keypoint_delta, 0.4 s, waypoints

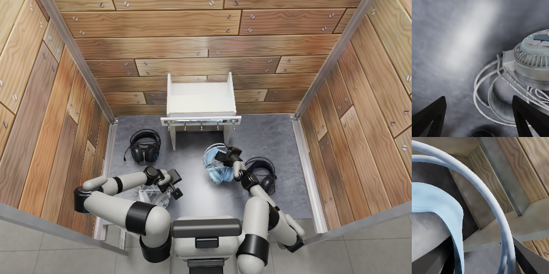R 112 1178 586, -46 35 81, 44 -70 56, 47. L -156 1251 415, 11 99 7, -81 13 -57, 69. Camera 1394, 1 88 48, 100 -2 0

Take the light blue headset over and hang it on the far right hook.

R505498491522451535482514481 L472501507501499481510501484
